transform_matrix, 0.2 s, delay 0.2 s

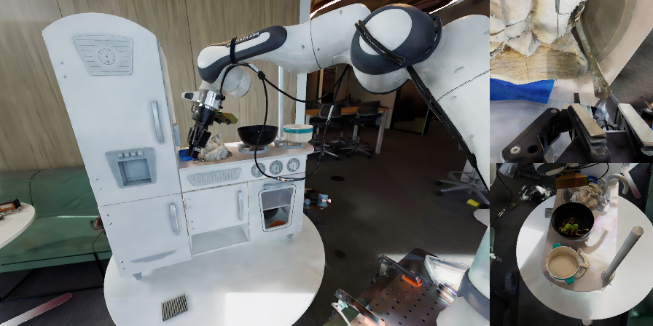R 668 359 37, -7 43 -90, -99 -10 3, 38. Camera 3 511 220, 83 -45 -32, -48 -87 -4
matrix: 0.075 -0.995 -0.072 0.668 -0.896 -0.099 0.433 0.359 -0.438 0.032 -0.899 0.037; gripper: 0.038

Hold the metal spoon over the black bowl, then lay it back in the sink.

matrix: 0.067 -0.996 -0.055 0.666 -0.912 -0.084 0.401 0.319 -0.404 0.024 -0.914 0.102; gripper: 0.046
